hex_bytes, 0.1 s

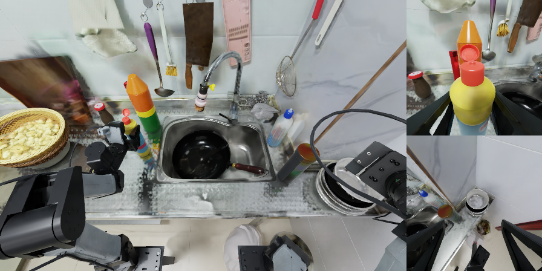R 363 312 128, 60 64 48, 62 0 -78, 97. L -295 510 421, 14 2 99, 99 -1 -14, 56. Camera 695, -1 80 60, 100 2 0

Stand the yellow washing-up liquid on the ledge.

80080080080080080001492780080180088F845A2F
